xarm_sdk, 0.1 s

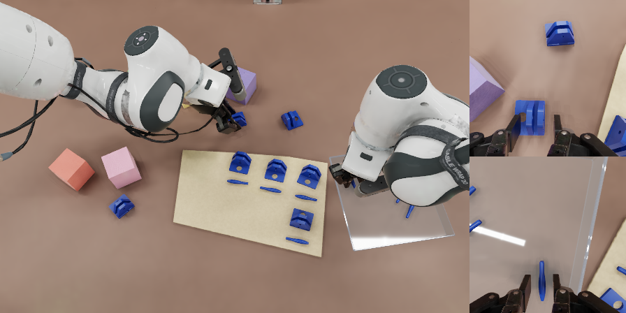R 399 -187 18, 0 1 -100, -34 94 1, 27. L 544 89 26, 12 -39 -91, -95 -32 1, 40. Camera 2 13 876, 46 7 -88, 5 -100 -5
right.set_servo_cartesian([399.1, -187.1, 17.8, 179.5, -0.1, -160.3])
right.set_gripper_position(267)
left.set_servo_cartesian([544.1, 89.2, 26.2, 179.5, -24.1, -71.3])
left.set_gripper_position(399)

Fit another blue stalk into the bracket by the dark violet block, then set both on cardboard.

right.set_servo_cartesian([398.3, -187.8, 17.9, 179.5, -0.1, -160.3])
right.set_gripper_position(1)
left.set_gripper_position(0)
